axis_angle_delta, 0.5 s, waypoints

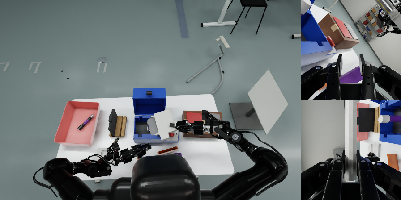R 354 -117 289, 20 95 -24, -6 -24 -97, 19. L 278 17 167, 39 -91 -13, -53 -34 78, 34. Camera 32 2 1157, 49 -1 -87, -3 -100 -1

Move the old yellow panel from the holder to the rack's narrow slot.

right position: 0.0 0.0 0.0; rotation: 0.34 -0.64 0.69 0.6; gripper: 0.1
left position: 2.3 2.2 6.6; rotation: -0.69 0.63 0.36 36.4; gripper: 3.4
